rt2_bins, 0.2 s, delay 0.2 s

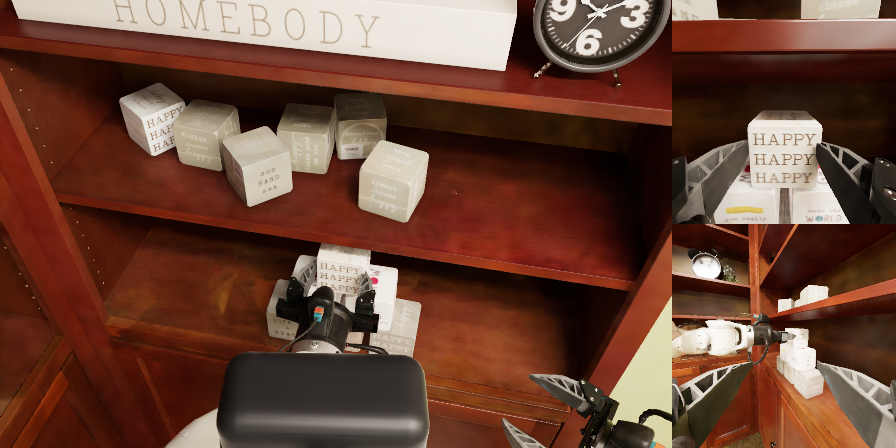R 279 -237 190, 58 81 9, 81 -58 0, 85. L 494 -2 198, 98 -19 -2, -19 -98 0, 74. Camera -112 -11 889, 72 2 -70, 3 -100 0

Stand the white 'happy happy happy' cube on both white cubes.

0 128 128 128 128 128 128 0 128 128 128 128 128 128 0
